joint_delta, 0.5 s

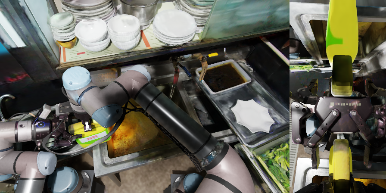R joints 140 -90 81 -86 -83 121, 198 189 412, -4 14 -99, 94 35 1, 30. L joints 91 -148 139 -118 -149 49, 190 216 415, 33 -86 -40, 93 36 0, 87. Camera -88 -48 1087, 55 0 -83, 4 -100 3

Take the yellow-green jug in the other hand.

R500500500500500500470 L498498500499502496460
